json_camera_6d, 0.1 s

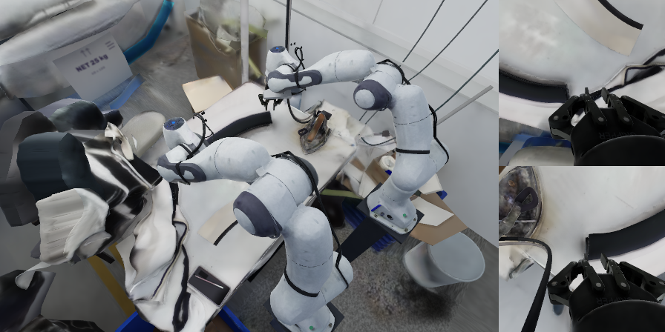R 112 -313 1426, -2 57 82, -99 7 -7, 36. L -257 56 1140, -3 56 83, -32 78 -54, 35. Camera 1139, 0 -56 -83
{"right": {"position": [0.112, -0.313, 1.426], "rotation": [0.100, 0.820, -0.563, -0.995, 0.070, -0.074], "gripper": 0.036}, "left": {"position": [-0.257, 0.056, 1.140], "rotation": [0.947, 0.279, -0.158, -0.320, 0.777, -0.542], "gripper": 0.035}}

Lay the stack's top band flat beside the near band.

{"right": {"position": [0.109, -0.317, 1.430], "rotation": [0.117, 0.822, -0.557, -0.993, 0.098, -0.063], "gripper": 0.036}, "left": {"position": [-0.268, 0.018, 1.196], "rotation": [0.953, 0.249, -0.176, -0.304, 0.789, -0.534], "gripper": 0.035}}
